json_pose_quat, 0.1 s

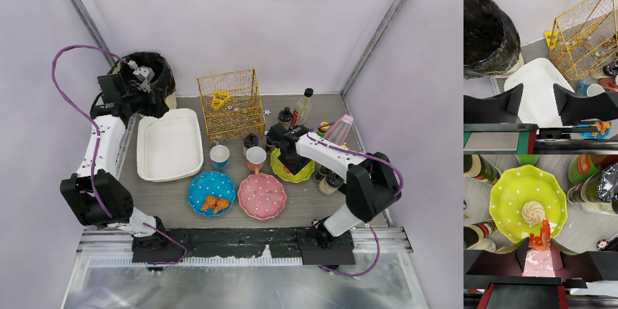R 271 -210 79, 27 -41 -87, -82 -58 2, 46. L 446 308 269, 80 -35 -49, -40 -92 -1, 70. Camera -119 17 849, 51 2 -86, -1 -100 -3
{"right": {"position": [0.271, -0.210, 0.079], "rotation": [0.124, 0.860, -0.443, 0.220], "gripper": 0.046}, "left": {"position": [0.446, 0.308, 0.269], "rotation": [0.101, 0.843, -0.179, 0.497], "gripper": 0.070}}

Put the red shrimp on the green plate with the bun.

{"right": {"position": [0.274, -0.213, 0.032], "rotation": [0.128, 0.852, -0.459, 0.218], "gripper": 0.002}, "left": {"position": [0.400, 0.277, 0.240], "rotation": [0.136, 0.852, -0.251, 0.439], "gripper": 0.071}}
